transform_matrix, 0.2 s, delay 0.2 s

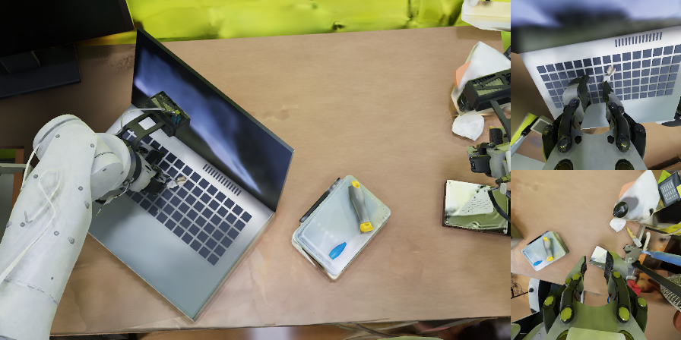R 446 -394 199, 50 5 -86, 9 -100 0, 33. L 559 96 86, 18 -31 -93, -85 -52 1, 21. Camera 189 12 1085, 32 -7 -94, -22 -97 0
right matrix: 0.861 0.087 0.502 0.446 0.073 -0.996 0.047 -0.394 0.504 -0.004 -0.864 0.199; gripper: 0.033
left matrix: 0.488 -0.854 0.181 0.559 -0.794 -0.520 -0.313 0.096 0.362 0.009 -0.932 0.086; gripper: 0.021

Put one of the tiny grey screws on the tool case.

right matrix: 0.861 0.088 0.501 0.446 0.074 -0.996 0.047 -0.394 0.504 -0.004 -0.864 0.199
left matrix: 0.494 -0.850 0.184 0.568 -0.794 -0.527 -0.304 0.101 0.356 0.004 -0.935 0.078
